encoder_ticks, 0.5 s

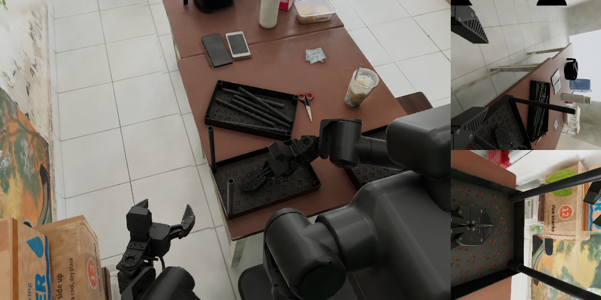R joints -30 -18 62 -107 -10 46 37, 313 202 21, -3 76 -65, 100 5 1, 0. L joints 33 11 59 -131 8 35 -74, 285 440 137, 77 -36 -53, -42 -91 0, 108. Camera -78 385 987, 48 -14 -86, -29 -96 0
1709,1845,2757,831,1929,2572,2468,0,2426,2173,2723,553,2139,2444,1207,108

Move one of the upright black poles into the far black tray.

1709,1845,2760,835,1930,2580,2467,0,2294,2359,2414,852,2300,2144,1229,108
